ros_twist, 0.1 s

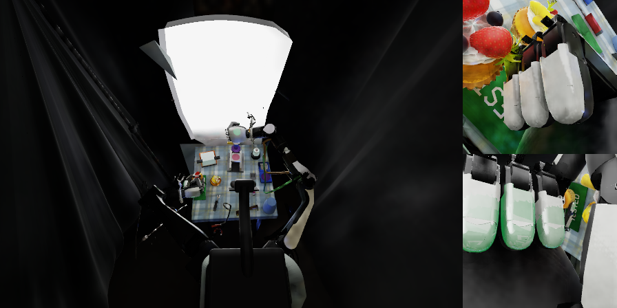R 606 5 316, 49 10 -87, 21 -98 0, 0, tips 50 89 64, 57 73 72, 27 85 -5, 45 78 -12, 57 80 -32. L 437 241 57, 74 -17 -65, -23 -97 -1, 55, tips 35 -114 75, 40 -35 83, 18 -76 6, 34 -76 -8, 49 -75 -21. Camera -171 38 1256, 55 -1 -84, -1 -100 0

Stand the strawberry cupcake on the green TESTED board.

right_twist: {linear: {x: 0.000, y: 0.000, z: 0.000}, angular: {x: 0.00, y: 0.00, z: 0.00}}
right_gripper: {position: 0.000}
right_thumb: {thumb_x: 0.000, thumb_y: 0.000, thumb_z: 0.000}
right_index: {index_x: 0.000, index_y: 0.000, index_z: 0.000}
right_middle: {middle_x: 0.000, middle_y: 0.000, middle_z: 0.000}
right_ring: {ring_x: 0.000, ring_y: 0.000, ring_z: 0.000}
right_little: {little_x: 0.000, little_y: 0.000, little_z: 0.000}
left_twist: {linear: {x: 0.002, y: 0.005, z: -0.024}, angular: {x: 0.00, y: 0.00, z: 0.00}}
left_gripper: {position: 0.011}
left_thumb: {thumb_x: 0.000, thumb_y: 0.000, thumb_z: 0.000}
left_index: {index_x: 0.000, index_y: 0.000, index_z: 0.000}
left_middle: {middle_x: 0.000, middle_y: 0.000, middle_z: 0.000}
left_ring: {ring_x: 0.000, ring_y: 0.000, ring_z: 0.000}
left_little: {little_x: 0.000, little_y: 0.000, little_z: 0.000}
